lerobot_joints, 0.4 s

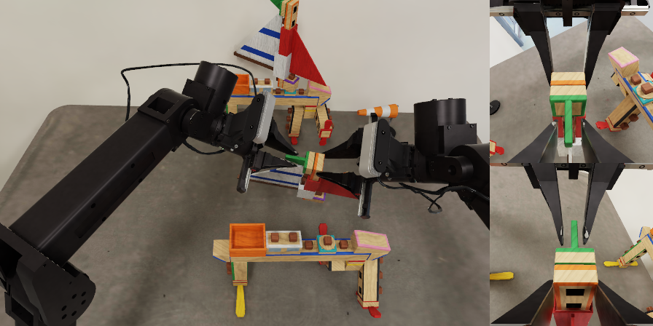R joints 9 85 84 -42 -46 -62, 369 -126 287, 37 79 -49, 91 -20 36, 31. L joints -30 119 124 -51 50 64, 380 -68 288, -1 -88 -48, -91 20 -36, 19. Camera 6 11 716, 65 0 -76, 2 -100 1
{"right_j1.pos": 8.6, "right_j2.pos": 85.4, "right_j3.pos": 83.6, "right_j4.pos": -41.5, "right_j5.pos": -46.3, "right_j6.pos": -61.8, "right_grip.pos": 35, "left_j1.pos": -30.3, "left_j2.pos": 118.7, "left_j3.pos": 123.7, "left_j4.pos": -50.7, "left_j5.pos": 49.6, "left_j6.pos": 63.7, "left_grip.pos": 21}

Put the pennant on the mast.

{"right_j1.pos": 8.6, "right_j2.pos": 85.5, "right_j3.pos": 83.6, "right_j4.pos": -41.7, "right_j5.pos": -46.4, "right_j6.pos": -61.8, "right_grip.pos": 0, "left_j1.pos": -28.3, "left_j2.pos": 117.7, "left_j3.pos": 125.0, "left_j4.pos": -54.6, "left_j5.pos": 51.3, "left_j6.pos": 65.6, "left_grip.pos": 22}
